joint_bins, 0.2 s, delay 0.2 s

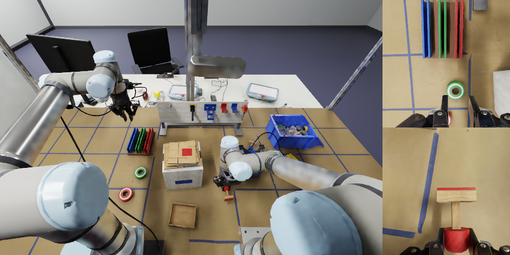R joints 99 -89 133 -119 -91 182, 295 -193 58, -27 -6 -96, -15 99 -2, 31. L joints -82 -93 -87 -91 90 8, 528 309 350, 0 0 -100, 0 -100 0, 26. Camera -70 -12 926, 68 1 -73, 0 -100 0

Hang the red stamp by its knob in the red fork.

124 128 131 83 127 127 0 128 128 128 128 128 128 77
